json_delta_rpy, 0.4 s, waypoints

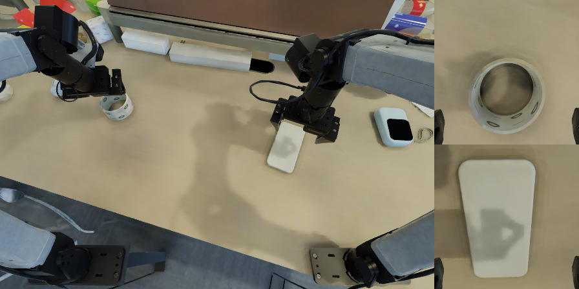R 300 -208 81, -1 -2 -100, -40 -91 3, 98. L 425 311 102, 40 3 -92, 7 -100 0, 98. Camera 31 -13 562, 44 2 -90, 0 -100 -2

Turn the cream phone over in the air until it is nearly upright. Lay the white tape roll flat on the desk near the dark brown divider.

{"right": {"position": {"x": -0.5, "y": 5.6, "z": -14.0}, "rotation": {"roll": 0.6, "pitch": 0.7, "yaw": -0.1}}, "left": {"position": {"x": 3.4, "y": -1.6, "z": -2.7}, "rotation": {"roll": 0.2, "pitch": -0.3, "yaw": 0.5}}}
